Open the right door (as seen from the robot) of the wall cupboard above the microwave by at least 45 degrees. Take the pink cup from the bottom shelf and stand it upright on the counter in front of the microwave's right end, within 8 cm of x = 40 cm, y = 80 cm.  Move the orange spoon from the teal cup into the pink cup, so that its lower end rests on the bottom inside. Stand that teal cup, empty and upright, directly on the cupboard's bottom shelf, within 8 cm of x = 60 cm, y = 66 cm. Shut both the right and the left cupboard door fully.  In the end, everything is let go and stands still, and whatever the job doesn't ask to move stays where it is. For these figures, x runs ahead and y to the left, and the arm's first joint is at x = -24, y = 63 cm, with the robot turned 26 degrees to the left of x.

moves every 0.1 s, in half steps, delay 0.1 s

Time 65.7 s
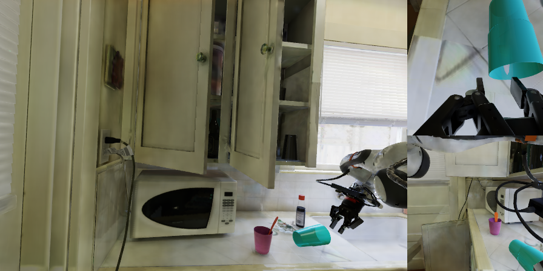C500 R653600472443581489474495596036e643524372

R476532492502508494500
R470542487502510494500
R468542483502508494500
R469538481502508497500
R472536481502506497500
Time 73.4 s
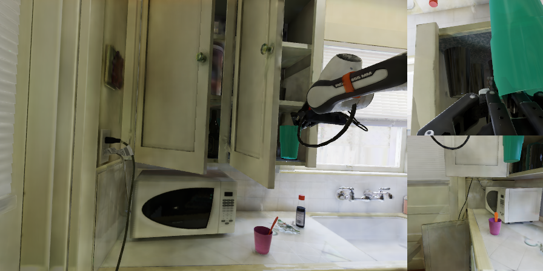C500 R605490470496561579400493500009e625475305

R505498516
R504500515
R502502514
R501504508
R499502504
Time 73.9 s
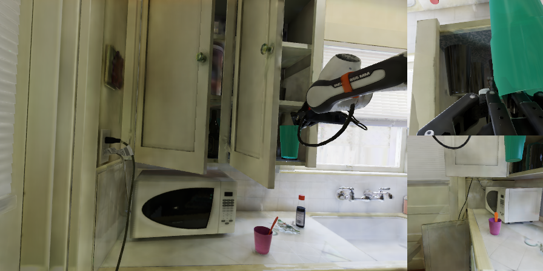C500 R605489471496562579400495499009e624475306

hold
hold
R501500496
R501500496
R499502494
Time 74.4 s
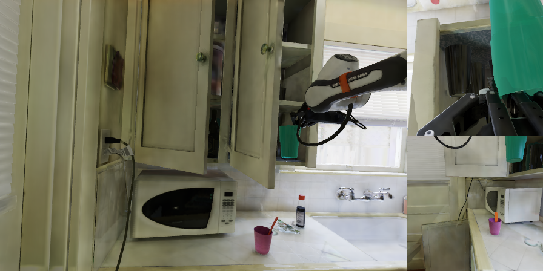C500 R605489472497562578400495500009e624475308

R498502496
R498502496
R501502496
R501502496
R497502510
R496502525
R493504560
R490506596
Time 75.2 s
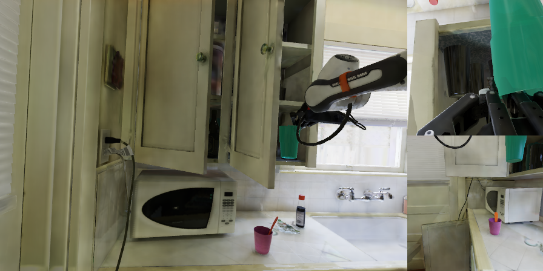C500 R605490473496562578400494499009e623476309

R487506626
R485506642503500500491
R484506651
R485502652
R488500642
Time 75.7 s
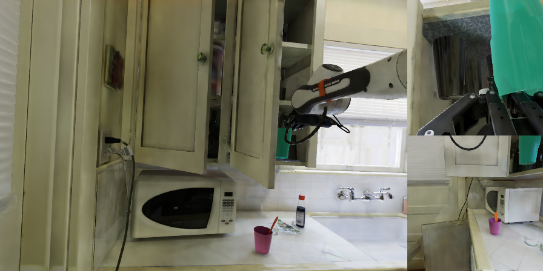C500 R602492490493562578400492498009e618479325

R494500634501504498491
R503506602
R508514576
R513520550
R514522531
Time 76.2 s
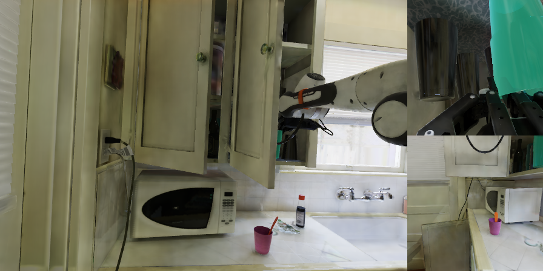C500 R599495507494563578400493498009e612487342

R514512521
R515504516
R516504515
R516504515
R516504515503502500521
R516504515503502500521
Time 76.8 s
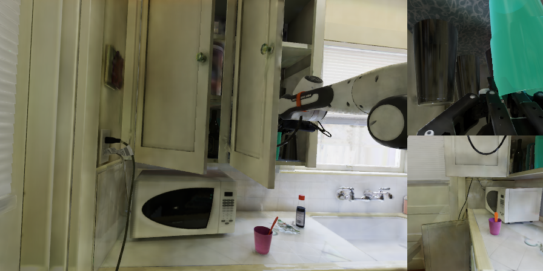C500 R599496508494563577400493498009e611488344

R514504515503502500520
R506502512503502500513
R498500509502500501505
R495498504
R496496502
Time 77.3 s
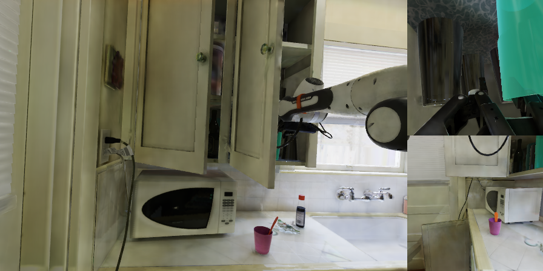C500 R601497510495562578400493499029e611489345

R498496499
hold
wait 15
R500492487
R501484476
R503466450
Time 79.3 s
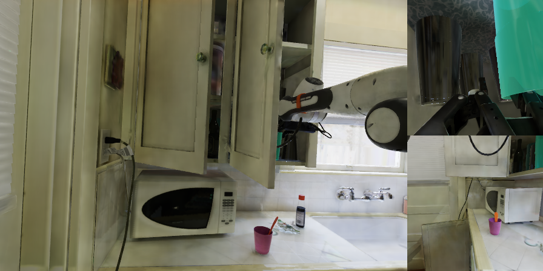C500 R600497510495562578400493499029e612488345

R505452424
R507452385
R506458354
R506472324
R505484301
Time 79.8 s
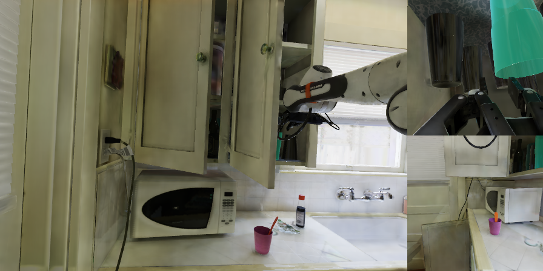C500 R602487498495561579400493499029e615482333

R499492289500498500494
R493494284503494500494
R478494280507490500488
R469490283513486500494
R462486285517484498488
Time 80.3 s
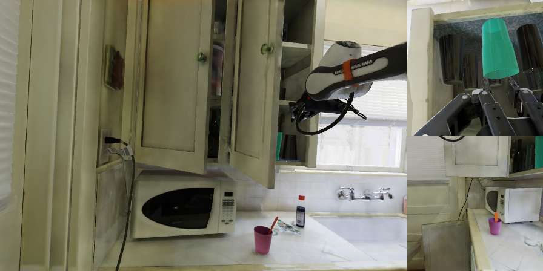C500 R601479465494560579400495496019e625476302

R458484290521484499494
R457482295521484499487
R459482299522484497492
R455484305521484499490
R448490310518486499500
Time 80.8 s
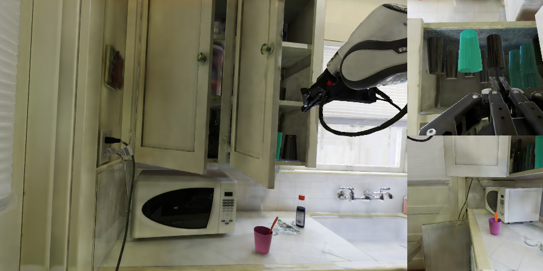C500 R591472428485552584401498484004e635483270

R432500318513488500500
R418508323507490500500
R407512332503490502500
R400514337502490504500
R396512346501490506500
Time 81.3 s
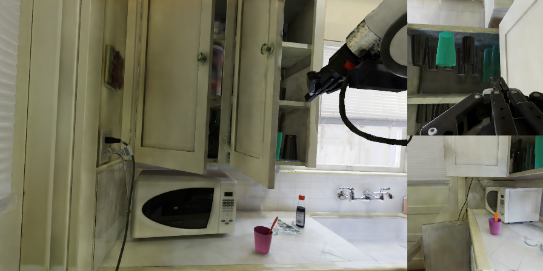C500 R576470395480546587403502477000e641497249

R394510352498492506500
R384508385498494506500
R374506415498496506500
R366500461498498506500
R362494496496500505500
